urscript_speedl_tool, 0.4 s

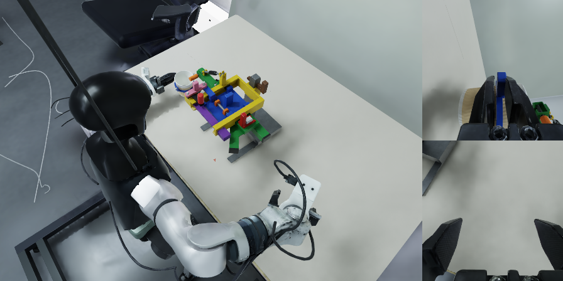R 213 653 216, 34 76 55, 86 0 -52, 82. L -143 726 743, 81 -4 59, 5 -99 -14, 10. Camera 824, 0 85 52, 100 0 0

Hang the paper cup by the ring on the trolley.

speedl(in_tool([0.000, 0.000, 0.000, 0.00, 0.00, 0.00]), a=5) # right
rq_move(0) # right
speedl(in_tool([-0.153, 0.000, 0.092, 0.02, -0.43, -0.12]), a=5) # left
rq_move(255) # left
